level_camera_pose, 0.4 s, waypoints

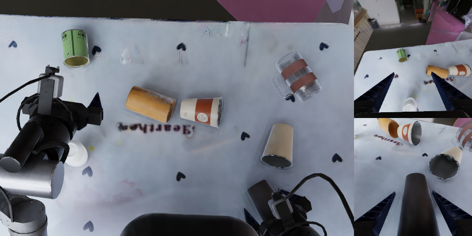R 223 1101 113, -36 65 66, 88 0 48, 102. L -232 891 334, 12 58 81, 99 1 -16, 103. Camera 1130, 0 96 29, 100 0 0
R556775278464565566588500548102 L442723334512558581599501484103

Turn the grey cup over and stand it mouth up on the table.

R557775278464564568588500547103
